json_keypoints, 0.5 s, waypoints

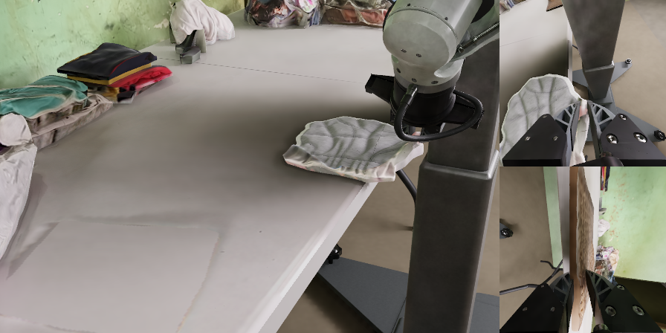R 32 -394 3, 97 -3 -25, 25 0 97, 12. L 14 195 30, 11 -58 -81, -98 6 -18, 10. Camera -130 916 357, 45 -77 -46, -88 -48 -4
{"right": {"points": [-83.8, -390.8, 33.1, 28.4, -393.9, -12.5, 36.3, -394.0, 18.4]}, "left": {"points": [1.2, 263.8, 127.0, -0.3, 195.4, 27.2, 29.2, 193.7, 32.5]}}

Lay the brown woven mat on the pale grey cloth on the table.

{"right": {"points": [-73.8, -389.7, 82.0, 39.3, -393.0, 40.8, 44.6, -393.1, 60.1]}, "left": {"points": [1.3, 263.7, 127.1, 4.7, 195.0, 28.3, 24.4, 193.9, 31.8]}}
